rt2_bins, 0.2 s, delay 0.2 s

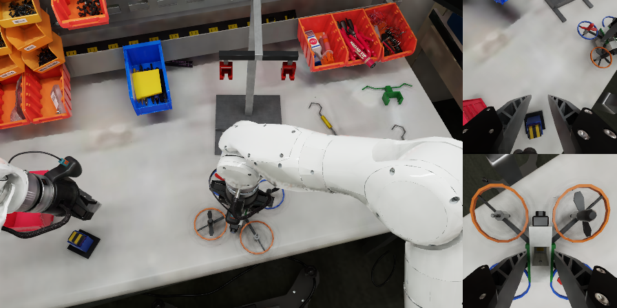R 399 -7 40, 1 1 -100, 49 87 1, 39. L 447 327 126, 18 -35 -92, -74 -66 10, 28. Camera 85 87 916, 46 -10 -88, -22 -98 0

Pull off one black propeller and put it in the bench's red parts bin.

0 128 128 128 128 128 128 255 122 113 125 124 125 116 165
